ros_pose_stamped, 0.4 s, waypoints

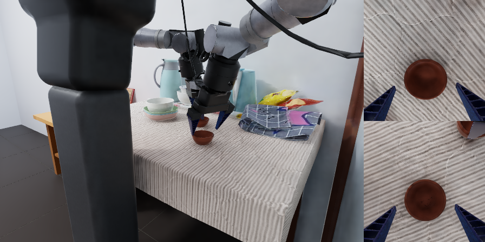R 226 -188 53, 14 38 -91, 94 -35 0, 97. L 370 -71 53, 18 -15 -97, -64 -77 0, 98. Camera -359 -537 294, 76 58 -30, 61 -80 0
right_pose: {position: {x: 0.2256, y: -0.1884, z: 0.0526}, orientation: {x: -0.803, y: -0.559, z: -0.170, w: 0.118}}
right_gripper: {position: 0.0972}
left_pose: {position: {x: 0.3703, y: -0.0709, z: 0.0527}, orientation: {x: 0.933, y: -0.339, z: 0.113, w: 0.041}}
left_gripper: {position: 0.0977}

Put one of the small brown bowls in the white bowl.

right_gripper: {position: 0.0980}
left_pose: {position: {x: 0.3746, y: -0.0733, z: 0.0356}, orientation: {x: 0.933, y: -0.339, z: 0.113, w: 0.041}}
left_gripper: {position: 0.0941}
